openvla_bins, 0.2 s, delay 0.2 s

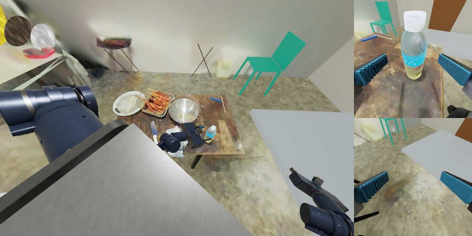R 678 315 613, 49 -12 87, 76 54 -36, 92. L 197 101 766, 85 -3 53, 37 77 -53, 90. Base. Head 41 56. Camera 821, 0 -56 -83

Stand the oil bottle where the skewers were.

128 128 128 128 128 128 254 113 128 116 128 128 128 248 128 128 128 128 128
